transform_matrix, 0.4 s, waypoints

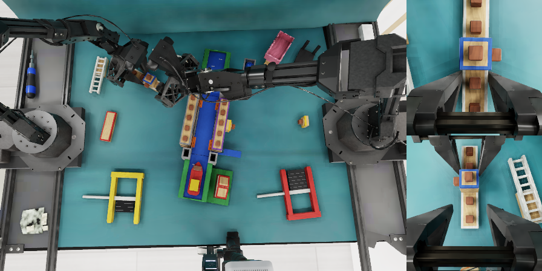R 154 117 92, 34 60 -72, 86 -51 -2, 42. L 197 197 20, -24 -43 -87, -87 49 0, 31. Camera -164 7 800, 21 0 -98, -2 -100 0
right matrix: 0.382 0.858 0.343 0.154 0.614 -0.513 0.600 0.117 0.691 -0.019 -0.723 0.092; gripper: 0.042
left matrix: -0.427 -0.873 -0.237 0.197 -0.759 0.488 -0.431 0.197 0.492 -0.004 -0.871 0.020; gripper: 0.031

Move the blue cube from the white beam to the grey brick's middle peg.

right matrix: 0.368 0.865 0.341 0.159 0.613 -0.501 0.610 0.129 0.699 -0.015 -0.715 0.082; gripper: 0.041
left matrix: -0.427 -0.873 -0.237 0.197 -0.759 0.488 -0.431 0.197 0.492 -0.004 -0.870 0.020; gripper: 0.016
